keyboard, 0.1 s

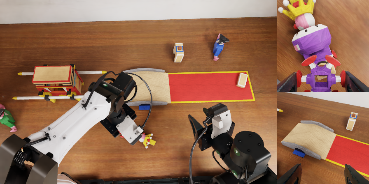R 184 578 151, -37 43 82, 91 0 42, 51. L -50 703 140, 17 97 -16, -71 1 -70, 55. Camera 793, 0 93 36, 100 0 0

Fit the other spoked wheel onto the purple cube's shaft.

L> f1 x41
